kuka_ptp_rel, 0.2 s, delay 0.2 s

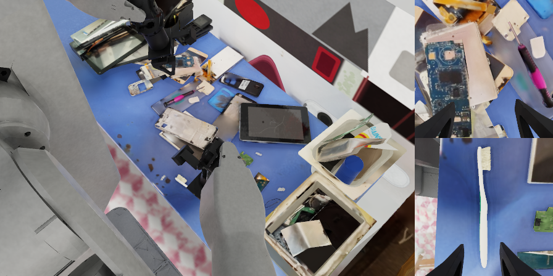R joints -6 -56 47 127 32 -46 73, 297 -156 77, -1 17 -99, 99 13 1, 37. L joints 51 62 -84 -108 81 51 -15, 489 219 73, 19 -20 -96, -63 -78 4, 61. Camera 46 -424 939, 35 38 -86, 74 -67 0

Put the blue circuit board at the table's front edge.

R: GRIP(36.2)
L: PTP_REL {A1 2.07, A2 0.18, A3 -2.34, A4 -0.09, A5 0.38, A6 -1.02, A7 -0.27}
L: GRIP(60.9)
